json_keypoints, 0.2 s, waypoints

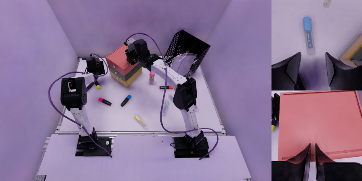R 500 89 246, 66 63 -40, 69 -72 0, 8. L 548 330 88, 86 6 -50, 7 -100 1, 50. Camera -127 20 854, 52 2 -85, 0 -100 -2
{"right": {"points": [420.9, 13.6, 294.5, 490.7, 99.4, 246.0, 509.8, 79.3, 245.9]}, "left": {"points": [444.1, 322.9, 148.0, 550.2, 295.2, 88.1, 545.0, 364.8, 87.3]}}

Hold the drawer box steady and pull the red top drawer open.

{"right": {"points": [420.0, 11.5, 288.4, 489.1, 96.2, 237.1, 507.6, 76.7, 237.0]}, "left": {"points": [386.2, 312.1, 172.0, 479.0, 242.2, 123.6, 501.2, 314.3, 121.0]}}
